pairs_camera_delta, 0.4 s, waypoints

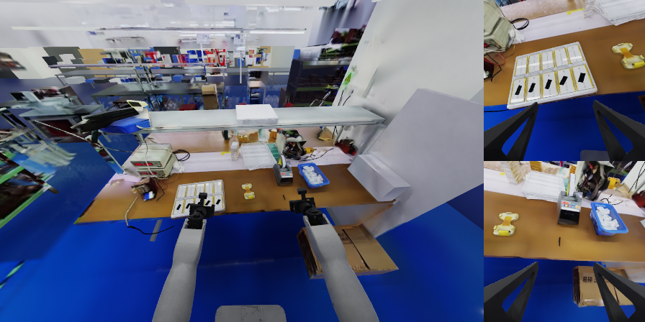R 342 242 819, 6 -8 99, 99 -15 -7, 89. L -229 276 825, -9 -2 100, 99 11 9, 89. Base. Camera 949, 0 -74 -67

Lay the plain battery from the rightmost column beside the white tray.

R: rotation rx=+0.0 ry=+0.0 rz=-0.1 grip=+1 | L: position x=+0 y=+0 z=+0 | base forward=+15 left=+12 turn_left=-1.0
